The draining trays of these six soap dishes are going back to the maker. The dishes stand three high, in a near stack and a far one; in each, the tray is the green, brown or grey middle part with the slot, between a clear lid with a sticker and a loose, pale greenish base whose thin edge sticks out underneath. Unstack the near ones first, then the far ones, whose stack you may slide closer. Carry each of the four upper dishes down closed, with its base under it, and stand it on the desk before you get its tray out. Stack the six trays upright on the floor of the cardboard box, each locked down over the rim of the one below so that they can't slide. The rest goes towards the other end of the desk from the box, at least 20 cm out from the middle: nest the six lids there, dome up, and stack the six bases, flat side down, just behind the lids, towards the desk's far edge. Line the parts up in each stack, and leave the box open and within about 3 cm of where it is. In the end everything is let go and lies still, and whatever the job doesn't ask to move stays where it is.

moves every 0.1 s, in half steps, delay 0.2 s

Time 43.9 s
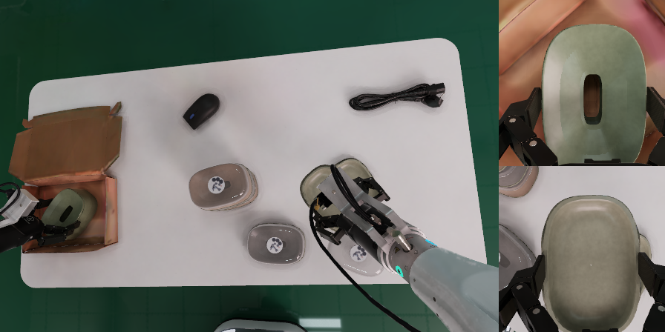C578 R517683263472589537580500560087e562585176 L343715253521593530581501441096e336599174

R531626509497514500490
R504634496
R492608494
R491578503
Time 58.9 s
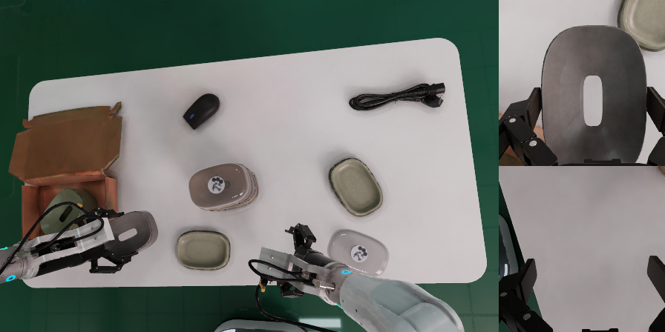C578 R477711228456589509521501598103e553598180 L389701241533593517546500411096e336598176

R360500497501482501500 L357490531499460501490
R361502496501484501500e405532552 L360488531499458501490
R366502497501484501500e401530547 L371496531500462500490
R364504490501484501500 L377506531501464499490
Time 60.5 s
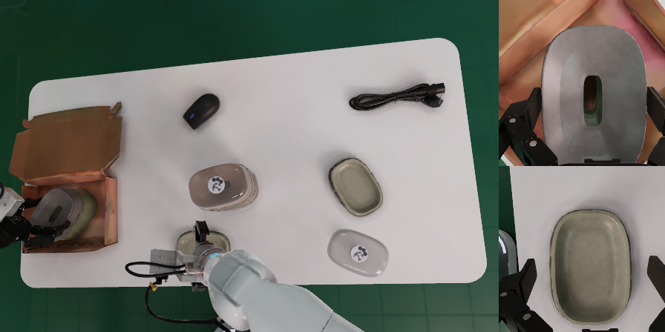C578 R429713227454589501502500600103e520607198 L343705253522593530581500441096e332595172

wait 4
R501514499 L499502501
R503528494 L500506503
R500532492 L501506501
R494528491 L503506500
R493522496 L501506499
R492520494 L503506500
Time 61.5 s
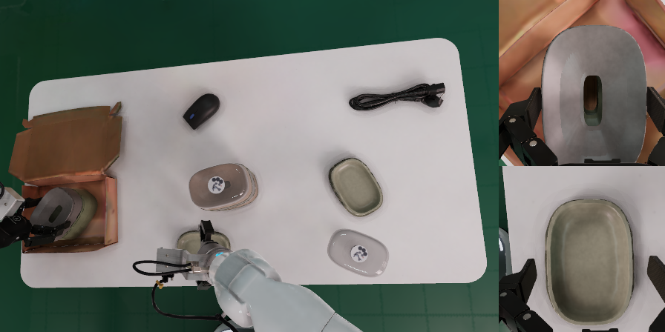C578 R431718227455589502502499600103e519609197 L343706253522593530581500441096e333595172

R492516494 L501506501
R492514494 L501506501
R490506496500500503472
R492500497500500503472
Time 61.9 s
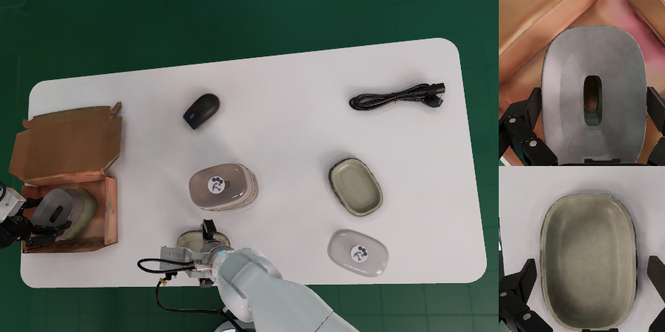C578 R431722227455589502502499600103e518610196 L343707253522593530581500441096e333595172

R493498496499498501479
R494498497499500501489e500494506
R494498497500500500489
R496498499500500500489
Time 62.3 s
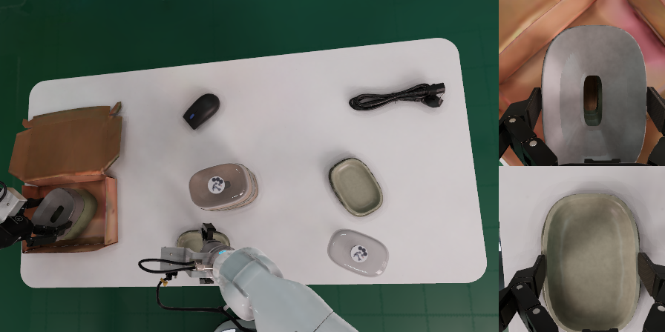C578 R431722227454589501502500600087e518611196 L343707253522593530581500441096e333596172

hold
hold
hold
hold
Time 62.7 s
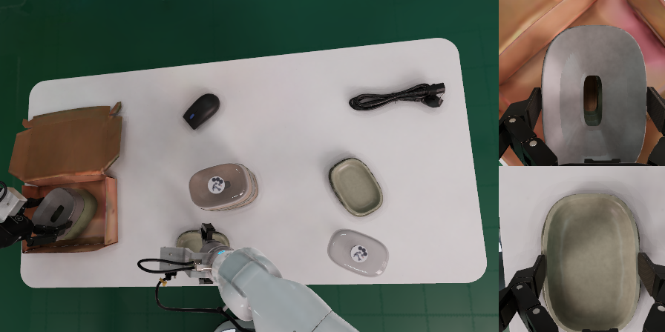C578 R430722227455589501502500600087e518610196 L343707253522593530581500441096e333596173

hold
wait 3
R501480507
R503460517
R503422517 L499502499
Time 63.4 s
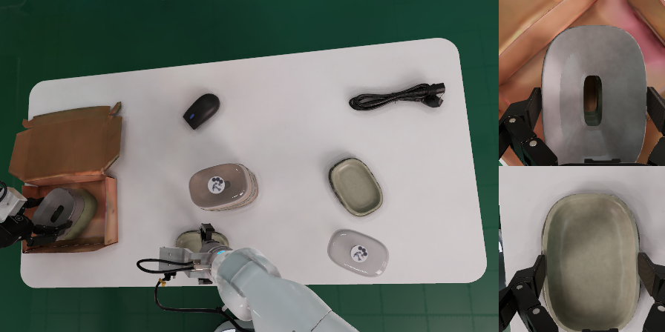C578 R430721227455589501502500600087e518608197 L343707253522593530581500441096e333596173

R504394510
R504372516
R508366526 L501502499
R518368544506502500490
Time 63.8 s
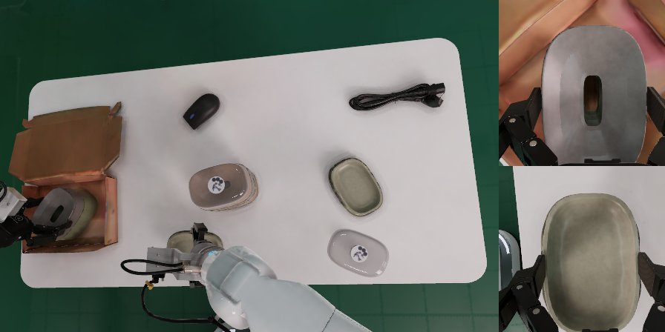C578 R429702228454589500503502600087e521599202 L343707253522593530581500441096e333596173

R529372555503506500490 L501504499
R569406564501518499490
R597436570504528499490
R627480563503536497490 L500502500
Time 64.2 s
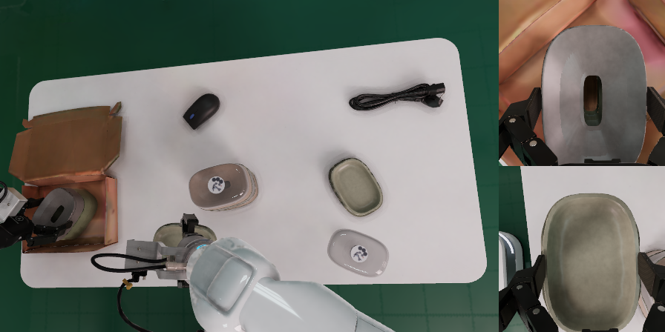C578 R434678236453588503508501600087e528587204 L343708253522593530581500441096e333596172

R634502562501538499490
R638514558500538500490 L500504500
R635516552499538499490
R637518545499540499490 L500504500
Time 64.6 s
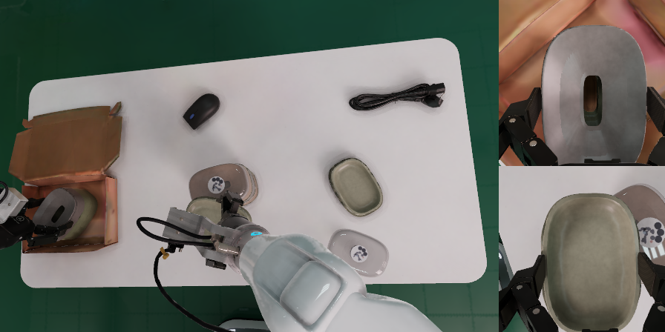C578 R458676249456589515532499595087e541583198 L343708253522593530581500441096e333596173

R634516539500540500490
R637518531499540499490 L500504500
R636518524499538499490 L500504500
R634516517500538497490
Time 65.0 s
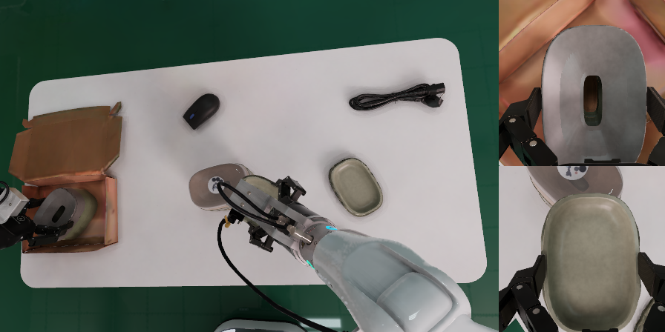C578 R482679257462589526556500583087e553583188 L343708253522593530581500441096e333596173

R637518511500540497490
R633520518500536500490
R634524528500536500490
R616556529499534499490
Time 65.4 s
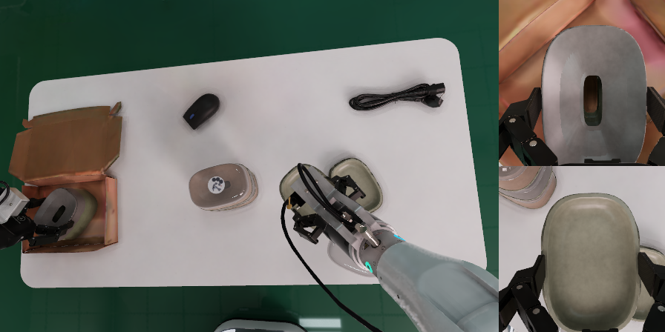C578 R507681262470589535575500566087e560583180 L343709253522593530581500441096e333596173

R593584523499528499490
R552612508497516500490e480560497
R520624497497508500490e472570503
R499608493
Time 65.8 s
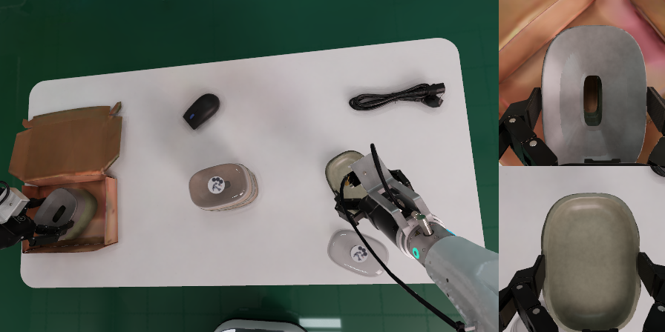C578 R527694270478588542587499550087e561588176 L343709253522593530581500441096e334596173

R496580499
R494536506
R492514500
R496502499
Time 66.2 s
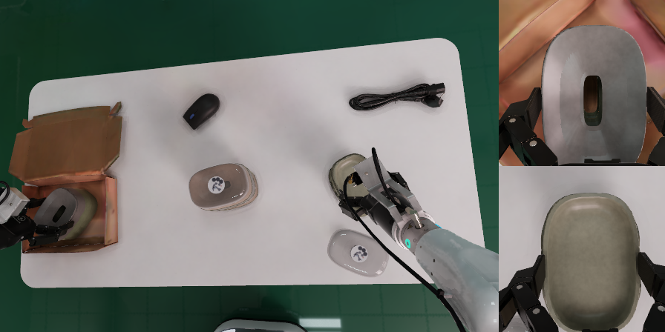C578 R527709270478589540588499548087e556596178 L343709253522593530581500441096e334596173

hold
hold
R500510494 L500500500499500501514
R501520490 L499498501500500500507
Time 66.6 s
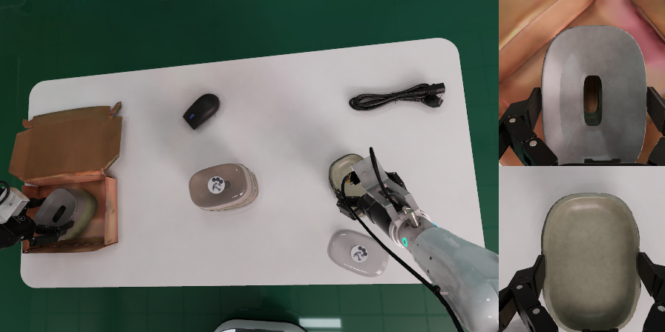C578 R527709270478589540587500548087e556597178 L343709253522593530581500441096e334596173

R501528490 L499488501500502500506
R500528494 L496474504
R500518500500500500517 L493460507
R500508503500500500517 L493452507
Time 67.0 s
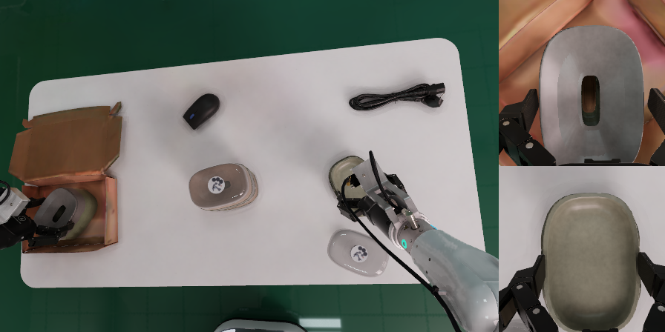C578 R528713269478589540587499549087e555598178 L344707253522593529580500441102e333595173

R500488503500500500514 L518444507506508500460
R500470503 L542438506511518500460
R489464506504490499500 L583466505517532497460
R480468505509484497500 L610498504521542496460
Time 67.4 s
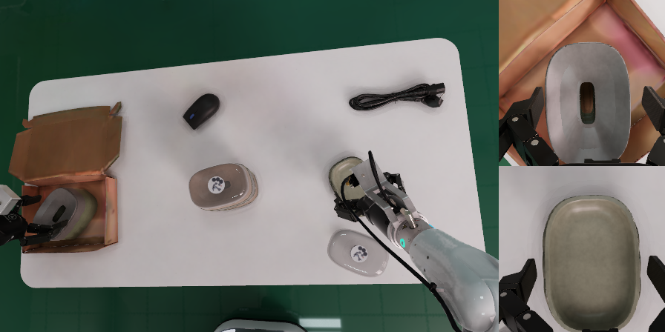C578 R527712269477589540587500549103e555599178 L349697255525592532577502436074e331594171

R452482505517470494460 L630522504523546495460
R435490508524456493460 L631532508523546495460
R422504504526452492460 L634534511521546493467
R417508506527452493460 L640532514521546493480
